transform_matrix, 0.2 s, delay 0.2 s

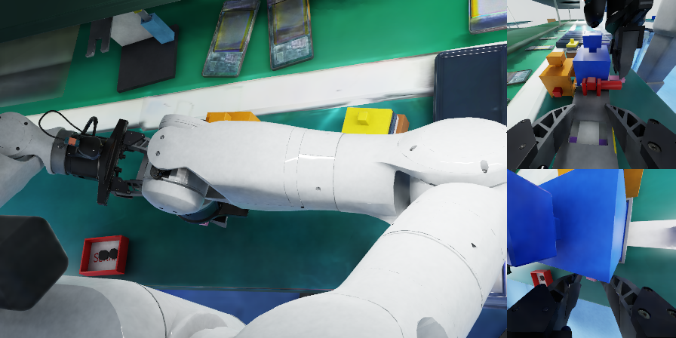R 237 180 58, 2 44 -90, -10 -89 -44, 33. L 314 274 54, -2 -86 -51, -100 4 -3, 46. Camera 19 -339 817, 32 48 -82, 17 -88 -45
right matrix: 0.995 -0.100 0.023 0.237 -0.100 -0.894 0.436 0.180 -0.023 -0.436 -0.900 0.058; gripper: 0.033
left matrix: -0.042 -0.999 -0.018 0.314 -0.511 0.037 -0.859 0.274 0.859 -0.027 -0.512 0.054; gripper: 0.046

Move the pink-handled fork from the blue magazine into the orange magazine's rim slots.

right matrix: 0.995 -0.096 0.012 0.242 -0.091 -0.896 0.435 0.186 -0.031 -0.434 -0.900 0.045; gripper: 0.034
left matrix: -0.028 -0.999 -0.033 0.308 -0.528 0.043 -0.848 0.276 0.849 -0.007 -0.528 0.044
